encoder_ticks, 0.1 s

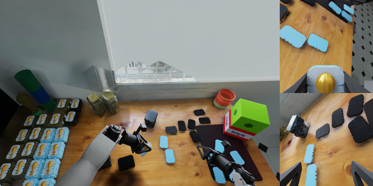R joints 28 -13 -10 101 -46 -31 18, 422 -281 119, 78 42 -47, 1 -75 -66, 73. L joints 4 28 -31 -93 10 40 61, 423 23 154, -10 -81 -58, -83 -25 49, 49. Torso joints -100. Base. Camera 161 59 901, 65 0 -76, 0 -100 -1
2365,1900,1938,3200,1520,1691,2255,73,2098,2370,1701,987,2167,2503,2746,49,-100,0,0,2048

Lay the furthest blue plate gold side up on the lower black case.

2363,1899,1927,3209,1545,1659,2176,74,2095,2407,1683,951,2120,2512,2719,8,-100,0,0,2048
